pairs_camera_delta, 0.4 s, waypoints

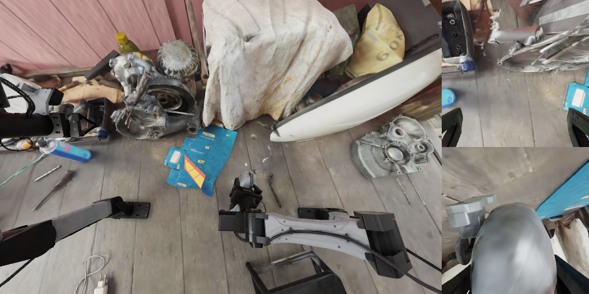R 93 147 598, 1 -51 86, -95 -27 -15, 61. L -467 -72 469, 3 -16 99, 100 0 -3, 98. Camera 713, -2 -34 -94

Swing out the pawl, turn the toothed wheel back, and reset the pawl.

R: position x=-7 y=-16 z=-34 rotation rx=+14.6 ry=-3.0 rz=-2.9 grip=-10 | L: position x=+0 y=+0 z=+0
